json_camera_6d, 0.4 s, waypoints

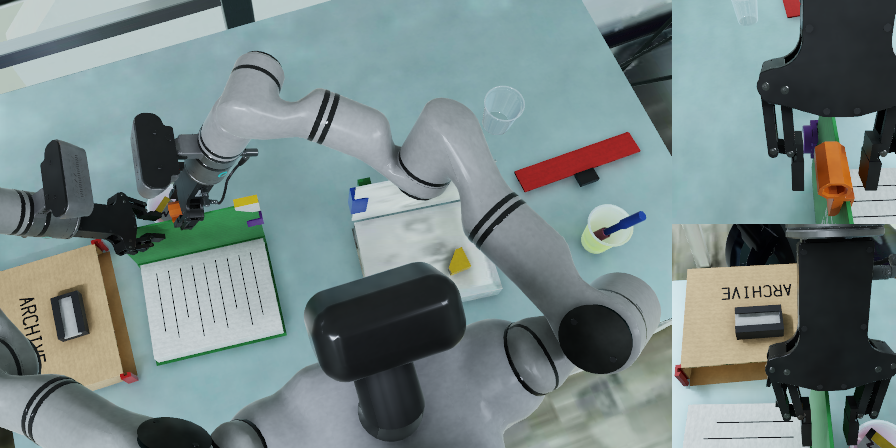R -226 -25 1043, -42 37 83, -23 -93 30, 40. L -272 4 1064, 62 9 78, 23 93 -29, 29. Camera 1194, 0 -36 -93
{"right": {"position": [-0.226, -0.025, 1.043], "rotation": [-0.876, 0.061, -0.478, -0.228, -0.927, 0.299], "gripper": 0.040}, "left": {"position": [-0.272, 0.004, 1.064], "rotation": [0.752, -0.361, -0.551, 0.234, 0.928, -0.288], "gripper": 0.029}}

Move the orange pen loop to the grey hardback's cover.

{"right": {"position": [-0.227, -0.025, 1.042], "rotation": [-0.874, 0.067, -0.480, -0.229, -0.930, 0.288], "gripper": 0.000}, "left": {"position": [-0.272, 0.004, 1.064], "rotation": [0.752, -0.361, -0.551, 0.234, 0.928, -0.288], "gripper": 0.000}}
